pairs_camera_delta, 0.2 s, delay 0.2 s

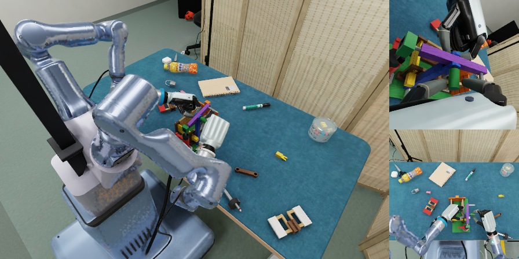R 42 -34 859, -30 -33 90, 47 -87 -16, 22, tips -6 74 133, -4 120 139, -12 86 85, -30 85 81, -49 91 78. L -1 -48 897, 48 87 -12, 83 -41 37, 0, tips -8 83 129, -6 109 136, 5 86 86, 23 87 81, 41 93 79. Camera 780, 0 -68 -73

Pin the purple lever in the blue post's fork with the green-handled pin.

R: position x=+0 y=+1 z=-3 rotation rx=+0.0 ry=-0.1 rz=-0.1 grip=+6 middle middle_x=+0 middle_y=+0 middle_z=+0 | L: position x=+0 y=+0 z=+0 rotation rx=+0.1 ry=-0.1 rz=+0.0 thumb thumb_x=+0 thumb_y=-1 thumb_z=+0 index index_x=+0 index_y=-1 index_z=+0 ring ring_x=+0 ring_y=+0 ring_z=+0
